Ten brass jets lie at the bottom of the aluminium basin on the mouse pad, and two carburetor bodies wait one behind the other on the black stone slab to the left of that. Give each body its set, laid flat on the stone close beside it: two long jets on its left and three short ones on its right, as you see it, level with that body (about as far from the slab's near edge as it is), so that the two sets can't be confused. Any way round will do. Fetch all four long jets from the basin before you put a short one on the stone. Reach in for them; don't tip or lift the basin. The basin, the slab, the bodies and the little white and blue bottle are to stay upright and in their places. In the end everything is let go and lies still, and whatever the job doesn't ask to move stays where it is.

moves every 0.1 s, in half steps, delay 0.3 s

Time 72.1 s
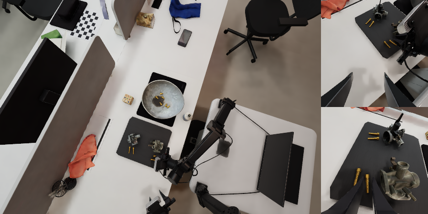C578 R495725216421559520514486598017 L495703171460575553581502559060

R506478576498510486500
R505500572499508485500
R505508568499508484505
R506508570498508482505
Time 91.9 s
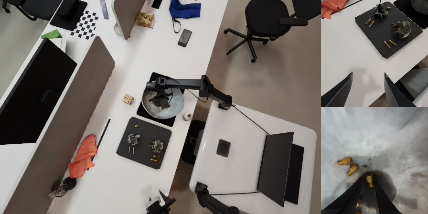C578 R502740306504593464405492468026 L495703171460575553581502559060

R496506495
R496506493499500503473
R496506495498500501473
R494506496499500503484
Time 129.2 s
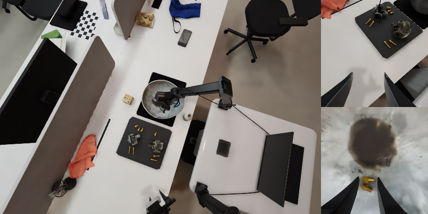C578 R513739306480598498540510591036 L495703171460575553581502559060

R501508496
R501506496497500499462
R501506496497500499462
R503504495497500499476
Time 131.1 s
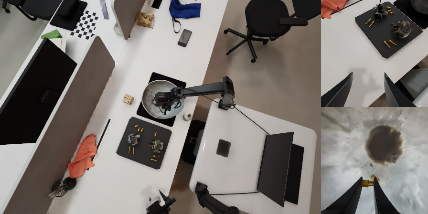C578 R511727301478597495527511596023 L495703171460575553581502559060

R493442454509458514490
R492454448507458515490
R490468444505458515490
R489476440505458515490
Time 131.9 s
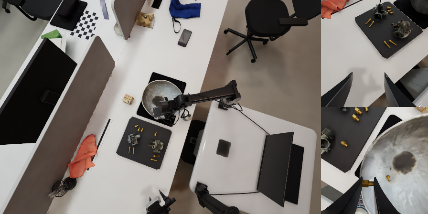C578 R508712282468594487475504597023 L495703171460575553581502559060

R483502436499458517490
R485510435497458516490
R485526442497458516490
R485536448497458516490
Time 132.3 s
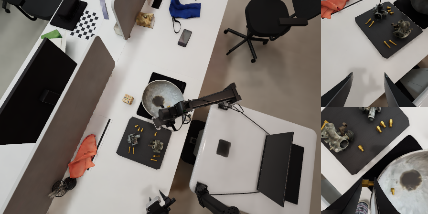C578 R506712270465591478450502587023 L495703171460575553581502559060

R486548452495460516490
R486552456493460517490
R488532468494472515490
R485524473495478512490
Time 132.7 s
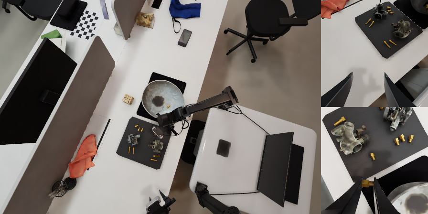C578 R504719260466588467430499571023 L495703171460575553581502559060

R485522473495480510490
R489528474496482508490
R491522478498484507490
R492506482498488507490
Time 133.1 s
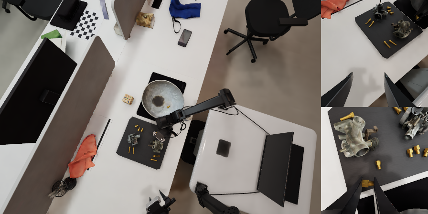C578 R502727255467585460420497560023 L495703171460575553581502559060

R491504486497494505490
R490502489497496505490
R490504489497498505490
R492502488
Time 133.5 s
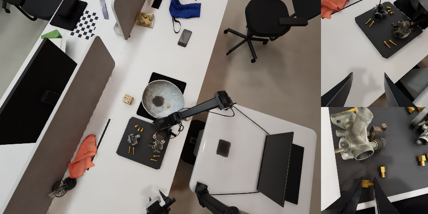C578 R501734251470584456415496552023 L495703171460575553581502559060

R494502487
R494502489
R493500492
R492496494
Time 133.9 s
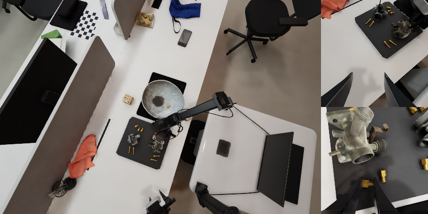C578 R500736250469584455414496551023 L495703171460575553581502559060

R494496494499498503514
R497496497501498502509
R497496497501500502507
R497490497
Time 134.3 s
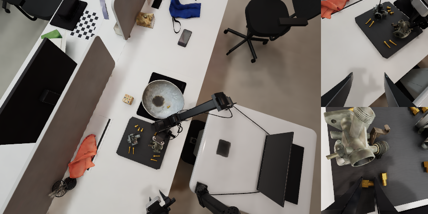C578 R500737249469583454414496551023 L495703171460575553581502559060

R497490497
R496490499
R496492501
R496494501
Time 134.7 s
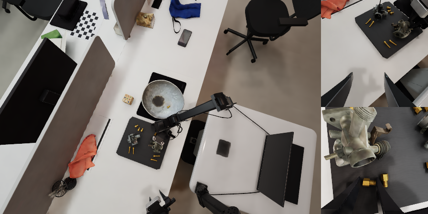C578 R500738248469584454414496550032 L495703171460575553581502559060

R498494501
R498496501
hold
hold
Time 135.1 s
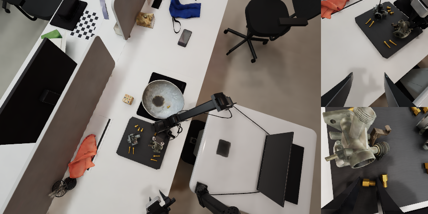C578 R499738248469583454414495550032 L495703171460575553581502559060

hold
R504476507
R507454515
R512422530500508494500
R517408541502512487500
R525406557502518480500
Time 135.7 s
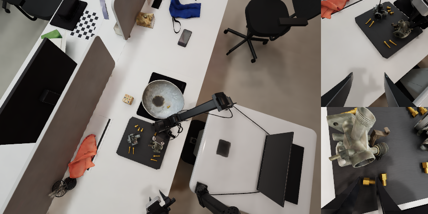C578 R499735249468583455414495551032 L495703171460575553581502559060

R530414566503522476500
R532448574503520476500
R533476576503518476500
R530490574501516479500
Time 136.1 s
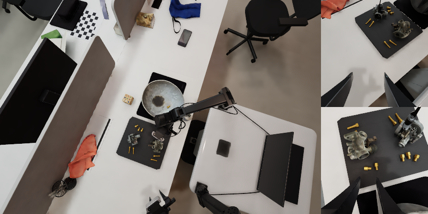C578 R501716257469585457418499558032 L495703171460575553581502559060

R529494570500516479500
R527498571498516482500
R528504573498516480500
R521506544498508486500
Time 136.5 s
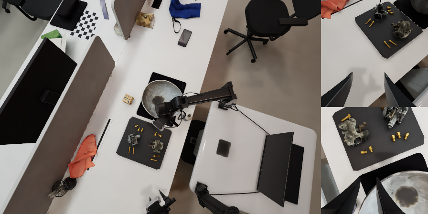C578 R506710272474589463427507568032 L495703171460575553581502559060

R522508541498508486495
R525508551496508487495
R529512570496512482500
R521510546498508486500
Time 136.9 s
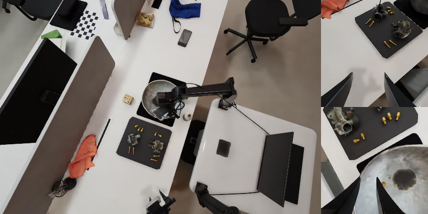C578 R509710284478591465435513574031 L495703171460575553581502559060

R519528534496506489500
R518546536494506487500
R518554549496510487500
R511536532497506490500
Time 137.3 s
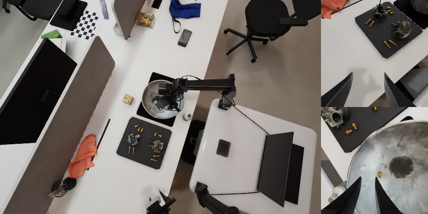C578 R512711294482592466441518579028 L495703171460575553581502559060

R507540515496502493500
R507546508496502493500
R508550510496504493500
R505542509496502493500
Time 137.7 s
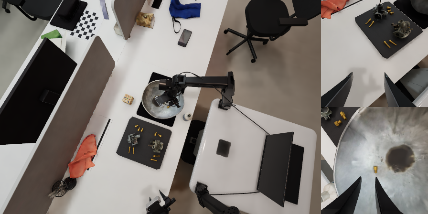C578 R515718302485593465447522582028 L495703171460575553581502559060

R504534505496502495500
R505530503496500495500
R504526501
R504524499
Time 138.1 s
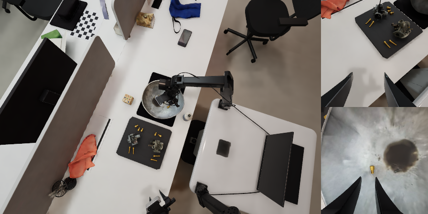C578 R516725304486593465450524583028 L495703171460575553581502559060

R506524498
R506524498
R506524498
R505520496
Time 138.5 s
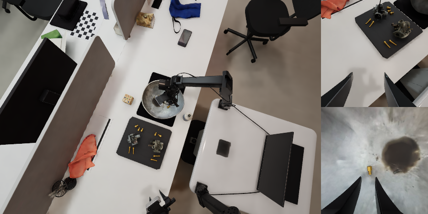C578 R515728305487593465450524583028 L495703171460575553581502559060

R505514496
R507510496
R507510496496500495500
R507508496496500495500
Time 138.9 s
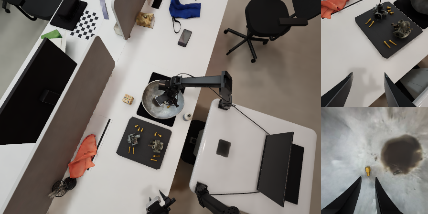C578 R515730306487593465450524583028 L495703171460575553581502559060

R507508496
R505504496
R503504497
R504502499
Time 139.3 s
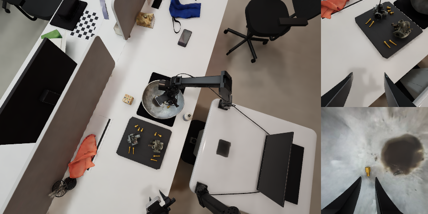C578 R516731306487593464450525583028 L495703171460575553581502559060

hold
hold
hold
R499514492
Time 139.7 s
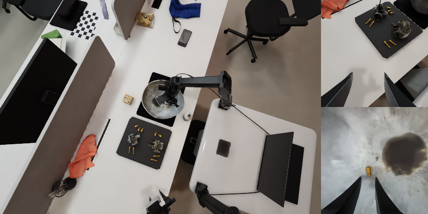C578 R516731305489592464451527583028 L495703171460575553581502559060

R500526487
R498526486
R492522490
R493520492
R496518493
R496514493
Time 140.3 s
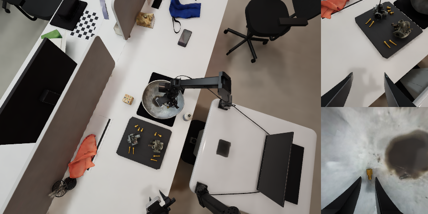C578 R517735303489592463450527583028 L495703171460575553581502559060

R494514494
R494514494
R496512495
R497510497
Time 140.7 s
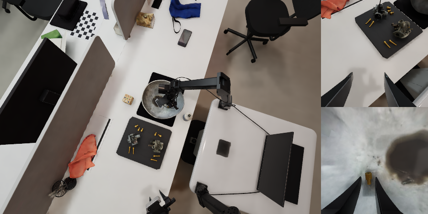C578 R516738302489592463450527583028 L495703171460575553581502559060

R497508497
R497506499501500502472
R497506499501500502472
R499504498500500500485
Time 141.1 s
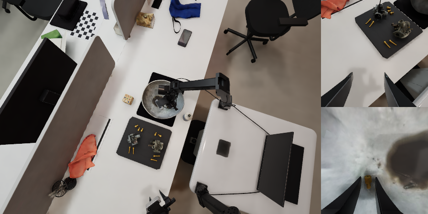C578 R516740302489592463450527583028 L495703171460575553581502559060

R499504498500500500486
R499502498500500500486
R499504498500500500486
hold
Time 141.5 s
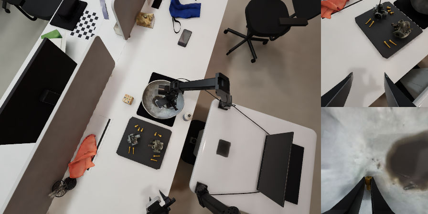C578 R516740302488592463450527583013 L495703171460575553581502559060

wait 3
R499478496
R501454496503498501490
R499420485504494505490
R500398479507492508490
R497392465508488512490
R500396456510488511490
R499414437511486513490
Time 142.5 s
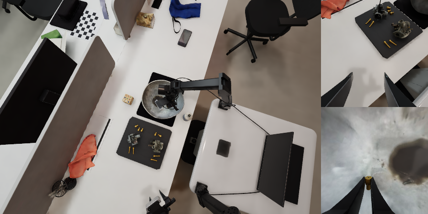C578 R515732299488592463448525582013 L495703171460575553581502559060

R494430424511484515490
R491458421511486513490
R491476427509488514490
R490488438509490514490
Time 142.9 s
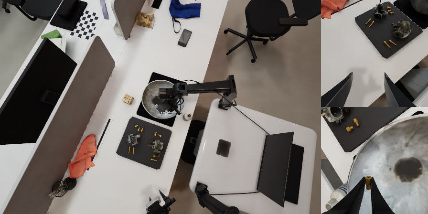C578 R514714288483593466438517577013 L495703171460575553581502559060

R483492436507490516490
R482496432507490516490
R481498435505490515490
R482512439505490515490
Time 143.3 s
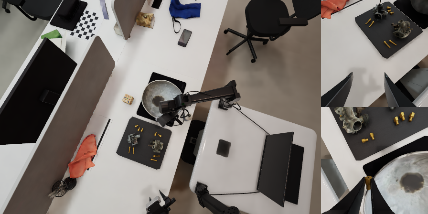C578 R513711275481593469431510572013 L495703171460575553581502559060

R481526443506490517490
R483532447505490515490
R481542456503492516490
R480552464503492516490
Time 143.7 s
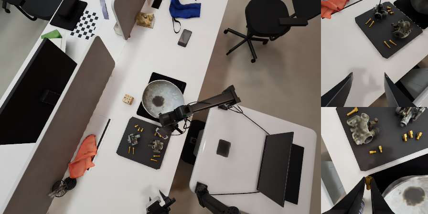C578 R511712262476592469425502566013 L495703171460575553581502559060

R479554469503492516490
R479546473502492514490
R479536480502494512490
R481528485501496510490
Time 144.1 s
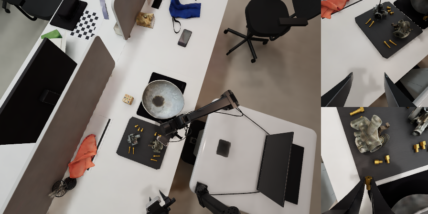C578 R510724252472591469420496560013 L495703171460575553581502559060

R484522488503498510490
R485510492502500508490
R485508494502500508490
R486508496
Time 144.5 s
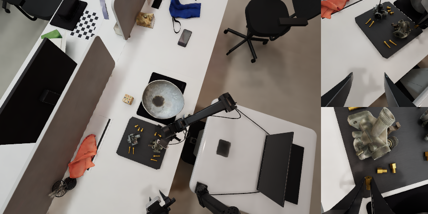C578 R508732248470590469418492556013 L495703171460575553581502559060

R488508495
R488508495
R488508495
R489504497
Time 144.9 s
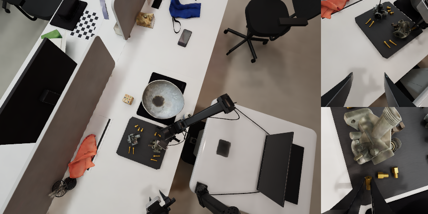C578 R507735246469590469418490556013 L495703171460575553581502559060

R489500497
R489500499
R490498501499502504514
R490494501499502504507
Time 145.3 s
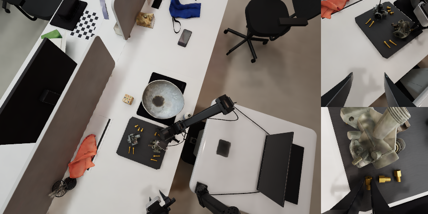C578 R507737245469590469417490555013 L495703171460575553581502559060

R490492501501502504505
R492492501
R492492502
R492494502
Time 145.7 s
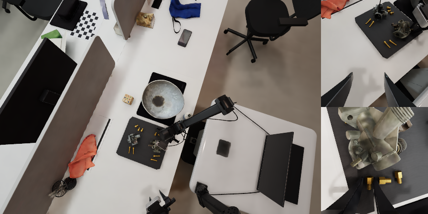C578 R506738245468590469417490555021 L495703171460575553581502559060

R494494502
R496494501
R498498501
R498496501
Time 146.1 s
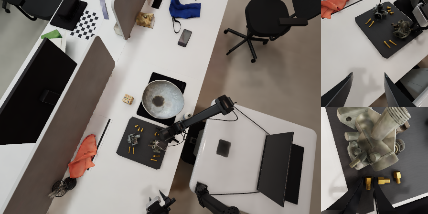C578 R506738245468590469418489556021 L495703171460575553581502559060

hold
R504478505
R509458510498502501500
R516432518492514501500
R521420527488526502500
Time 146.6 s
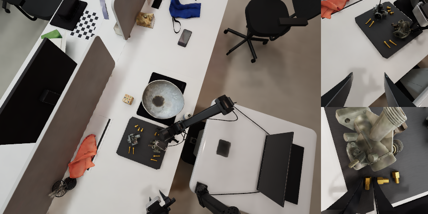C578 R506737245467590470418489556021 L495703171460575553581502559060

R527426531485534501500
R529436532487536500500
R528444533487538500512
R525446532486538502512
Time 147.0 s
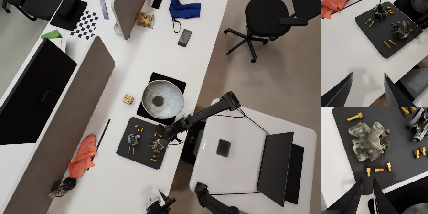C578 R508724249462587469424490564021 L495703171460575553581502559060

R525446532486538502521
R525442532487538504515
R527442531487536504521
R527442531489532504514
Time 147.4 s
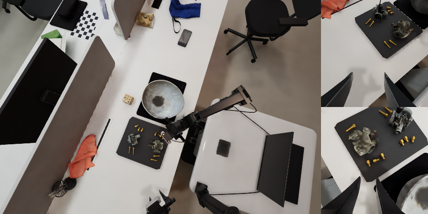C578 R514713254454584470441496580034 L495703171460575553581502559060

R524454528492524502508
R521464525496518501500
R511484513498510501500
R504496507
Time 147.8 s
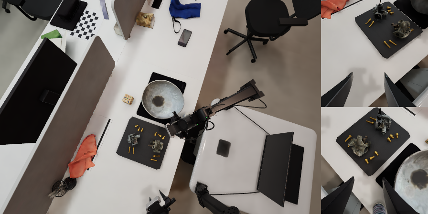C578 R519701260445580474459501591058 L495703171460575553581502559060

hold
hold
hold
hold
